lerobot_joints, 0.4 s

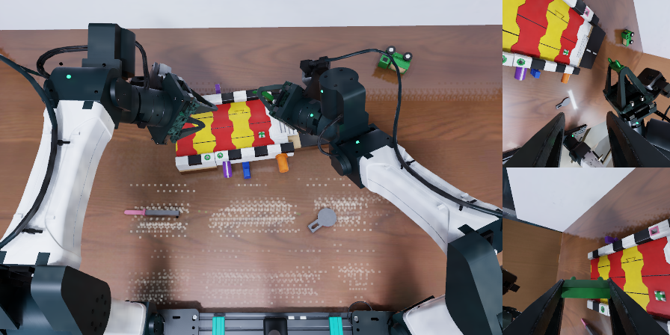R joints 25 99 61 14 -24 56, 428 15 199, 60 71 -37, 10 -53 -85, 39. L joints -3 97 89 -62 42 -44, 363 126 242, 25 -67 -70, 45 -56 70, 41. Camera 54 30 794, 35 2 -93, 0 -100 -2
{"right_j1.pos": 25.2, "right_j2.pos": 98.6, "right_j3.pos": 61.3, "right_j4.pos": 13.6, "right_j5.pos": -23.6, "right_j6.pos": 55.9, "right_grip.pos": 43, "left_j1.pos": -3.2, "left_j2.pos": 96.5, "left_j3.pos": 89.2, "left_j4.pos": -62.4, "left_j5.pos": 42.2, "left_j6.pos": -43.8, "left_grip.pos": 45}

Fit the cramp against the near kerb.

{"right_j1.pos": 32.8, "right_j2.pos": 107.7, "right_j3.pos": 81.3, "right_j4.pos": -7.7, "right_j5.pos": -12.9, "right_j6.pos": 51.0, "right_grip.pos": 0, "left_j1.pos": 1.4, "left_j2.pos": 86.3, "left_j3.pos": 79.9, "left_j4.pos": -58.5, "left_j5.pos": 34.5, "left_j6.pos": -31.1, "left_grip.pos": 46}
